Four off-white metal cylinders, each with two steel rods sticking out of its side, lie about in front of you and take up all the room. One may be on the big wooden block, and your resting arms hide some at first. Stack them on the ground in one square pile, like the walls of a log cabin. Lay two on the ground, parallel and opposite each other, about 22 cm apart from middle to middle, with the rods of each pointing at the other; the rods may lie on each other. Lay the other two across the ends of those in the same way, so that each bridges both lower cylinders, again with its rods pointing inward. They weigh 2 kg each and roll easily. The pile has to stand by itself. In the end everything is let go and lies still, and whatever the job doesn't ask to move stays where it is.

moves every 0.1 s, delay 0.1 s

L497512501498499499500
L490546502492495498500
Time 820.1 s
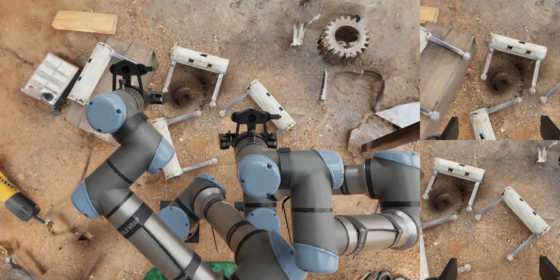C577 R518704301502587549600497501088 L447707331504588547600496499088

L484594500484489498500
L482644492475484498500
L486626491478486499500
L492652477473483501500
L497613479480487502500
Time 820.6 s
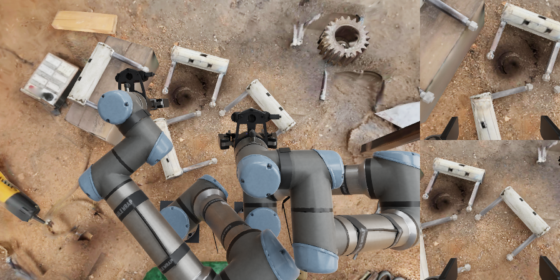C577 R518704301502587549600497501088 L443734330502595532599495510088

L503632463476485505500
L504598469482489504500
L509611454480487507500
L512606447480488508500
L512592449483489508500
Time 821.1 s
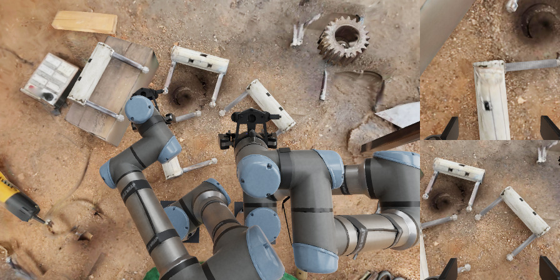C577 R518704301502587549600497501088 L444770321495599510597502525088

L509566460488492506500
L506540474492495504500
L503521485496498502500
L502510493
L501504497
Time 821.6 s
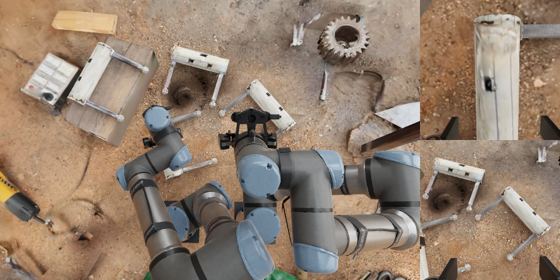C577 R518704301502587549600497501088 L446789310490599497594511531088

L500502498
L500501499
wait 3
L499506500
L499511499
L498517499
L498521498
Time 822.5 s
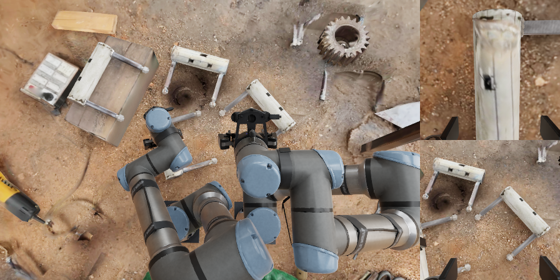C577 R518704301502587549600497501088 L446791309489599496594511531088

L498523498
L498524498
L498522498
L498522498
L498522498
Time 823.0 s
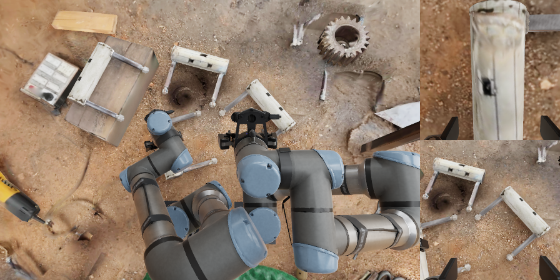C577 R518704301502587549600497501088 L446798309489599496594511531088

L497523499
L497524499
L498520499
L498520499
L498520499
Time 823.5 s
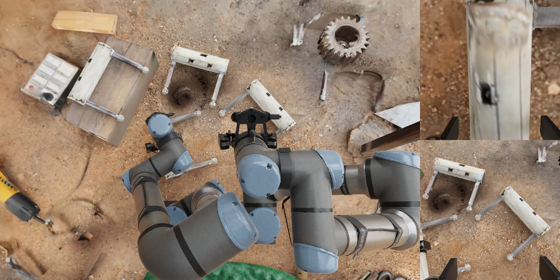C577 R518704301502587549600497501088 L445804308489599496594511531088

L497522499
L497523499
L498520499
L498514499
L499508500
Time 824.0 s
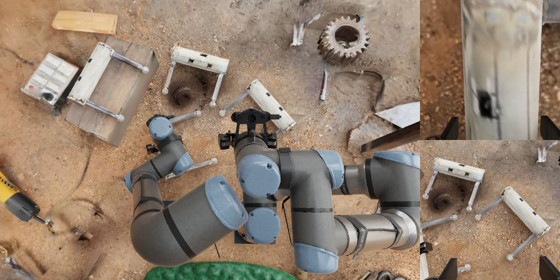C577 R518704301502587549600497501088 L444810308489599496594511531088

L500501500500500500460
L500496500500500500460
L500493500500500500460
L500491500
L499490501500500500460
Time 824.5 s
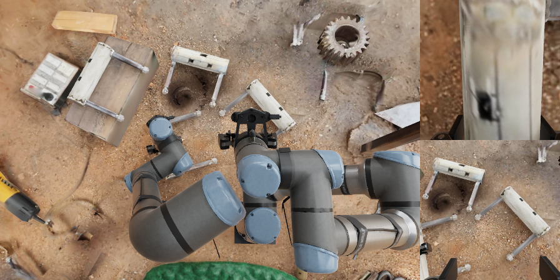C577 R518704301502587549600497501088 L444811308490599496594511531074

L498488502500500501460
L498484503501500501460
L498481502501500501460
L499477502
L499475502
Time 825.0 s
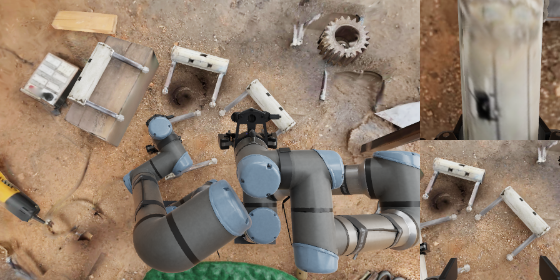C577 R518704301502587549600497501088 L444808307490599496594511531071

L499474502
L499473503
L499477503
L499483503
L498489502
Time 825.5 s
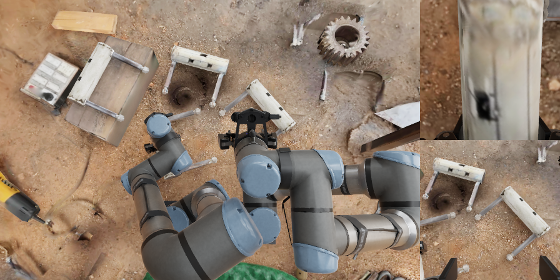C577 R518704301502587549600497501088 L444801307489599496594511531071

L498493502
L498495502
L498496502
L498497503
L498497503
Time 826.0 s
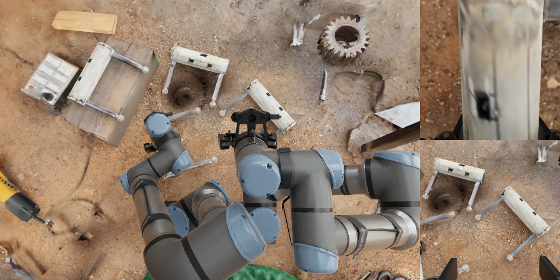C577 R518704301502587549600497501088 L444799307489599496594511531071

L498498503
L499498502
L499498502
L499498502
L499498502
L499498502
L499498502
L499498502
L499499502
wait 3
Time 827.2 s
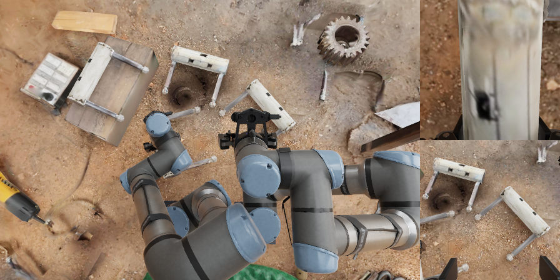C577 R519704301502587549600497501088 L444799308489599497594512531071

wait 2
R504505497498502500500
R515518487493508501500
R529536473485516503500
R540554455477524505500
R546567439471531508500
R543571427467536511500
R535568423467537512500
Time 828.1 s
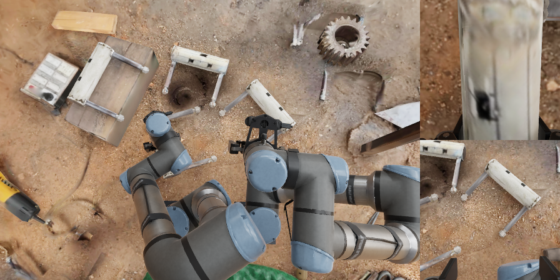C577 R528716292506594532599499483088 L444799308489599497594512531071

R524559428470534512500
R514544443476527510500
R507528461484518507500
R503516477491511505500
R501508488495505503500
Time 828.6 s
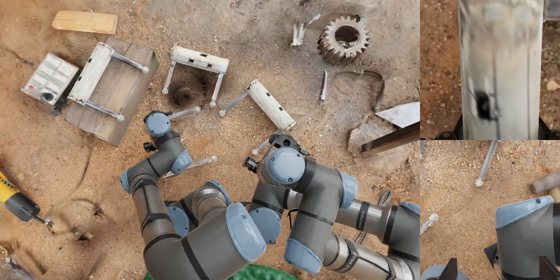C577 R535732273502600503589500453088 L444799308489599497594512531071

R500504495498503502500
R500502498
hold
hold
hold
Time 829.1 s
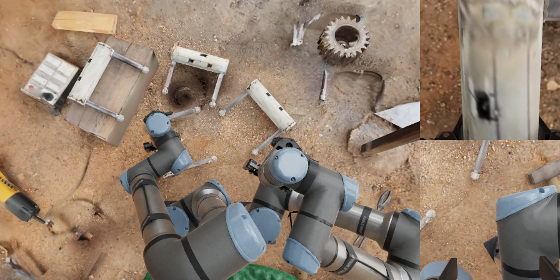C577 R535734271500600500587500450088 L444799308489599497594512531071

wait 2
L500499501500499500490
L501499506501496500490
L502498513502492499490
L504497523504488499490
L506496532505483498490
L509495541507479497490
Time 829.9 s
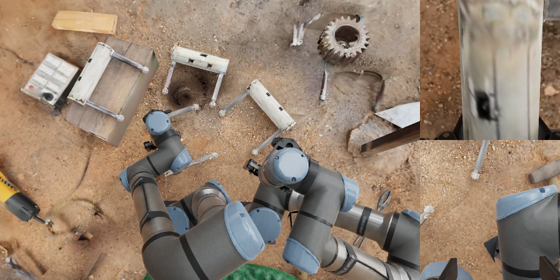C577 R535734271500600500587500450088 L445798310490599497593511536071

L512495548508475497490
L515496554508471496490
L519497559509469495490
L522498562509467494490
L526499564509466493490
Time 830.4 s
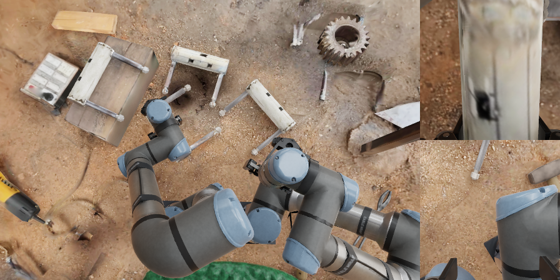C577 R535734271500600500587500450088 L448797325493600503580504560071

L529501564508466492490
L531502563507466491490
L532503560506467491490
L532504555505470491490
L531505550504473492490
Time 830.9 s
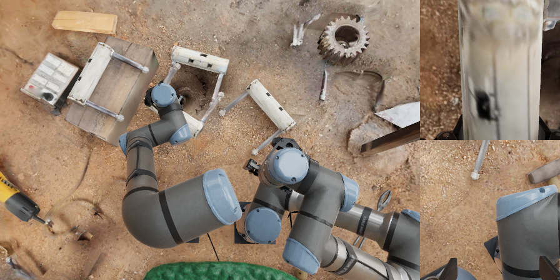C577 R535734271500600500587500450088 L456798343499600509554493584071

L528505543503477493490
L524504535503481494490
L518503525502486495490
L512502517502491497490
L507501510501495498490
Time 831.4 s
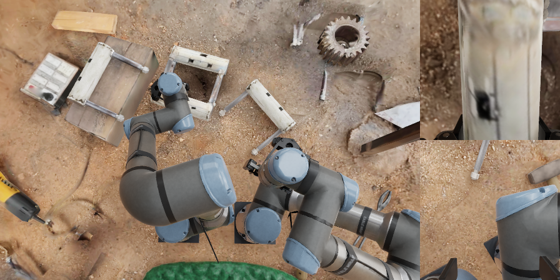C577 R535734271500600500587500450088 L464799355503599513532487594071

L504500506
L502500504
L501500503
L501500502
hold
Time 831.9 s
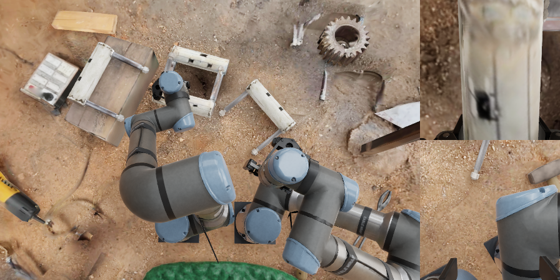C577 R535734271500600500587500450088 L465799357504599513529486595071

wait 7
L500506500
L499512500
L499517500
L499521499
L499523498
L499524498
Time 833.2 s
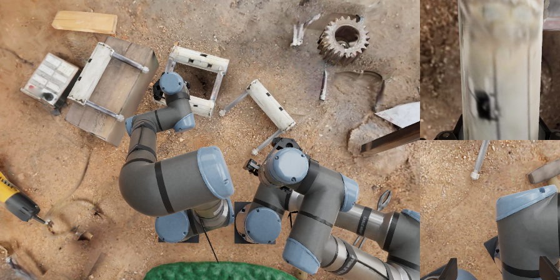C577 R535734271500600500587500450088 L465802357504599514529486595071

L499525498
L500524498
L500519498500500500516
L500513498500500500516
L500508499500500500516
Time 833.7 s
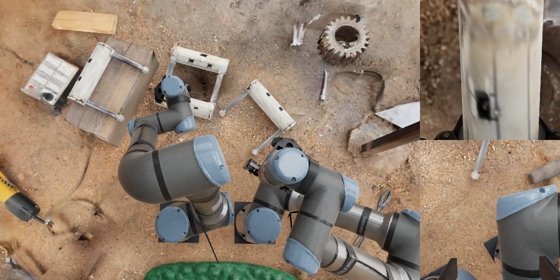C577 R535734271500600500587500450088 L465809357504599514529486595071

L500504499500500500516
L500502499500500500516
L500503497
L500503497
L500503496
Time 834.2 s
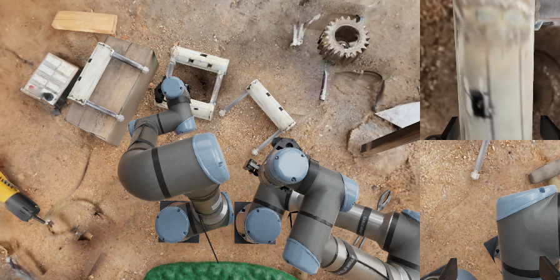C577 R535734271500600500587500450088 L465810358504599515529485594087

L500503496
L500503496
L500503496
L500503496
L500503497
L500496496
L500490496
L499483496
L499478497
L499476497
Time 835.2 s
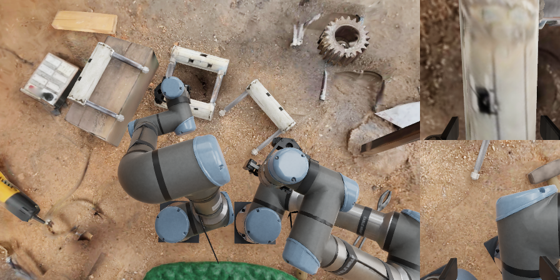C577 R535734271500600500587500450088 L465809356504599514529486595087

L499474498
L499476499
L499475499
L498475498
L498474498
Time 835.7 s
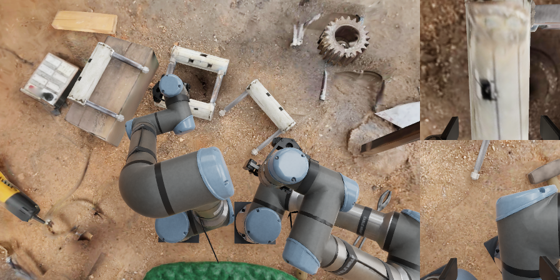C577 R535734271500600500587500450088 L464802355504599513529486595087

L498474498
L499474498
L499474498
L499475498
L499475498
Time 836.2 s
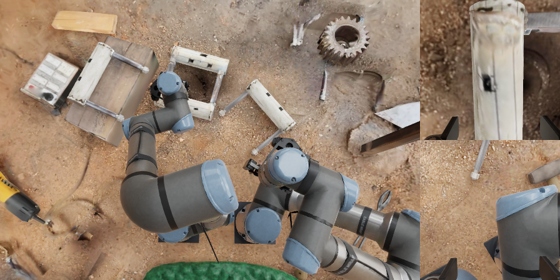C577 R535734271500600500587500450088 L464795354504599513529486595087

L499475498
L499475498
L499474498
L498474498
L498473498
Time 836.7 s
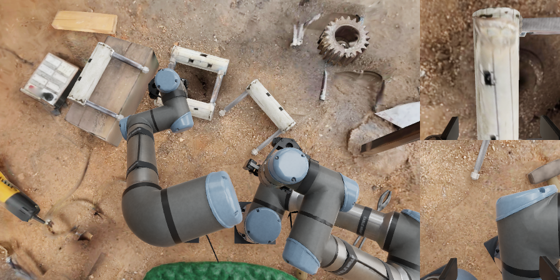C577 R535734271500600500587500450088 L464788353504599513529486595087

L499475498
L499481499
L499487500
L500492500
L500495501
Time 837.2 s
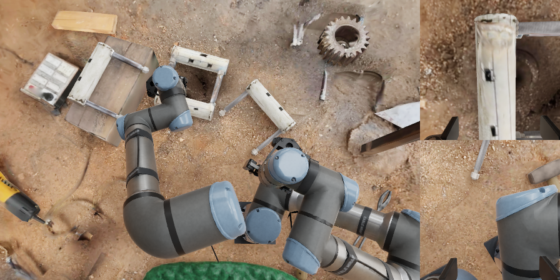C577 R535734271500600500587500450088 L463782353504599513529486595087

L500497501
hold
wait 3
L497499503500498500500
L487495509500493500500
L472490518499484500500
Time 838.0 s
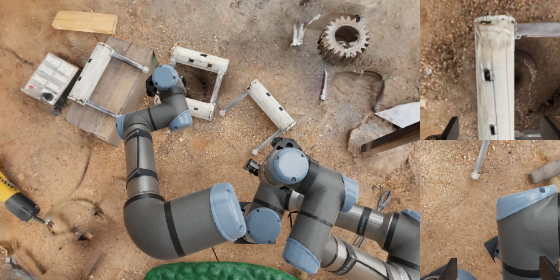C577 R535734271500600500587500450088 L463781353504599514529486595087

L454484527499474500500
L434477535499464501500
L416471541499456501500
L399466544499448501500
L386462543500443501500
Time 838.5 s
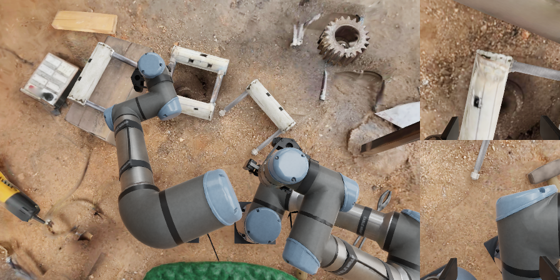C577 R535734271500600500587500450088 L448775362500599514501486599087

L409470532500455501500
L403469528501453501500
L398468524501451502500
L388466520501447502500
L383465516502445502500
